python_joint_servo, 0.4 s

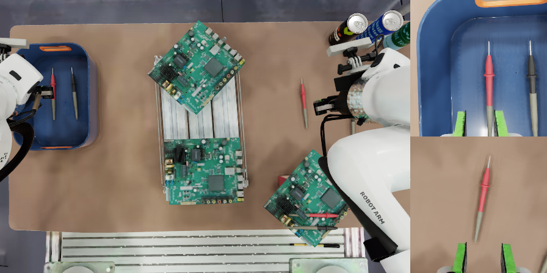R joints -64 -1 75 -122 2 129 -5, 562 -300 151, 13 3 -99, 25 -97 0, 34. L joints -9 4 7 -126 17 144 -14, 602 426 113, 26 18 -95, 3 -98 -18, 25. Camera 455 0 846, 4 -1 -100, -1 -100 1
right.servo_j([-1.114, -0.019, 1.305, -2.131, 0.037, 2.255, -0.085])
right.gripper.move(0.034)
left.servo_j([-0.153, 0.072, 0.130, -2.200, 0.293, 2.507, -0.236])
left.gripper.move(0.025)

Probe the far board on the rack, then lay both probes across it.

right.servo_j([-1.019, -0.243, 1.076, -2.269, 0.316, 2.301, -0.263])
left.gripper.move(0.024)
